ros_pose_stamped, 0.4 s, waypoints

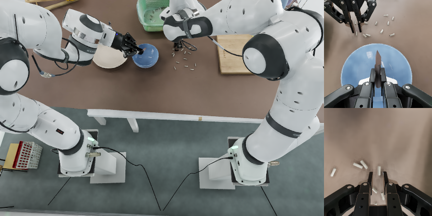R 504 -50 19, -1 1 -100, 98 19 0, 21. L 417 126 88, 7 -76 -65, -100 -10 0, 11. Camera -199 -11 923, 37 2 -93, 5 -100 0
right_pose: {position: {x: 0.5037, y: -0.0499, z: 0.0188}, orientation: {x: -0.636, y: -0.772, z: 0.000, w: 0.004}}
right_gripper: {position: 0.0206}
left_pose: {position: {x: 0.4166, y: 0.1263, z: 0.0881}, orientation: {x: 0.672, y: -0.609, z: 0.310, w: 0.285}}
left_gripper: {position: 0.0109}

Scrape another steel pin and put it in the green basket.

right_pose: {position: {x: 0.5068, y: -0.0509, z: 0.0140}, orientation: {x: -0.640, y: -0.769, z: 0.001, w: 0.001}}
right_gripper: {position: 0.0201}
left_pose: {position: {x: 0.4163, y: 0.1270, z: 0.0879}, orientation: {x: 0.670, y: -0.610, z: 0.311, w: 0.285}}
left_gripper: {position: 0.0000}
